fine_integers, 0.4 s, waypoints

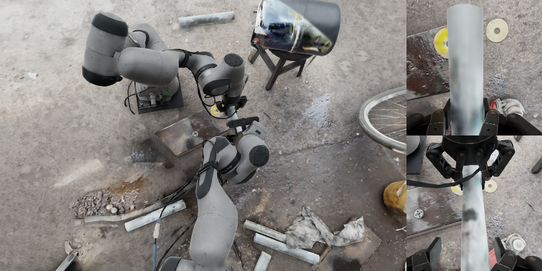R 285 131 259, 0 43 -90, 100 0 -1, 76. L 288 255 191, 1 -24 -97, 100 3 1, 43. Camera 88 -129 1465, 4 23 -97, 98 -18 0
28491,13098,25940,-19769,-19663,-4427,7600,28812,25500,19050,20566,21147,-2492,4290

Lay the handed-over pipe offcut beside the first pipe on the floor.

18656,4987,22997,-14425,-23459,-3175,7126,28788,38746,21574,21532,22512,-323,285
